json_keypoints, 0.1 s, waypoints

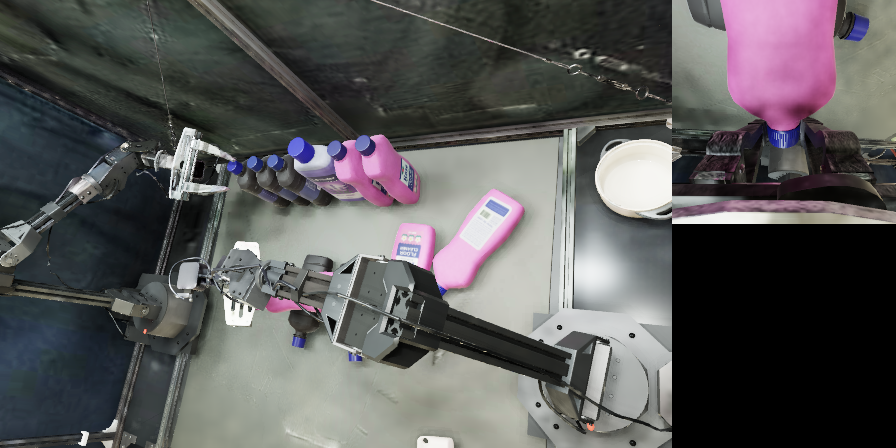R 60 122 139, -7 56 -82, -99 -13 0, 30. L 289 190 214, -6 -89 -46, -98 14 -16, 53. Camera 0 -500 823, 24 54 -81, 16 -84 -51
{"right": {"points": [68.5, 54.1, 237.4, 84.3, 125.0, 138.7, 35.1, 118.6, 138.7]}, "left": {"points": [295.9, 296.8, 269.1, 253.3, 195.8, 208.1, 324.9, 185.1, 219.7]}}

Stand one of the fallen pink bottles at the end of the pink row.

{"right": {"points": [72.3, 35.4, 256.8, 71.6, 115.1, 166.6, 51.8, 112.5, 166.6]}, "left": {"points": [286.4, 291.2, 281.9, 243.9, 194.0, 214.7, 314.9, 180.3, 230.4]}}
